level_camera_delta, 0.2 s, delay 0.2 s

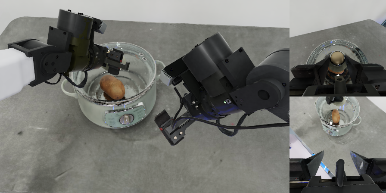R 72 409 272, -33 87 37, 76 0 65, 85. L -86 421 466, 37 61 70, 89 -1 -45, 45. Camera 616, 0 79 62, 100 0 0

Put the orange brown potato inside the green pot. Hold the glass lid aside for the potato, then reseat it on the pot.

R501496500501501501501 L499513501500500501484
